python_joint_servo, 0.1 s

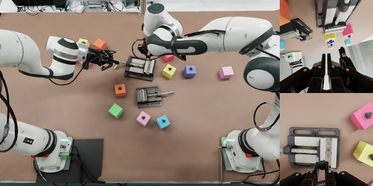R joints 29 34 20 -90 -10 124 61, 486 -15 160, 0 5 -100, -16 -99 -5, 15. L joints -17 4 -9 -140 -89 134 -30, 428 167 186, 4 -83 -56, 97 -10 22, 6. Camera -85 24 1035, 36 1 -93, 0 -100 -1
right.servo_j([0.502, 0.589, 0.354, -1.571, -0.180, 2.168, 1.057])
right.gripper.move(0.015)
left.servo_j([-0.292, 0.073, -0.162, -2.450, -1.550, 2.333, -0.520])
left.gripper.move(0.006)

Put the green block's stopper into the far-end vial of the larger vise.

right.servo_j([0.513, 0.678, 0.325, -1.518, -0.197, 2.164, 1.079])
left.servo_j([-0.332, 0.103, -0.182, -2.381, -1.367, 2.452, -0.681])
left.gripper.move(0.002)
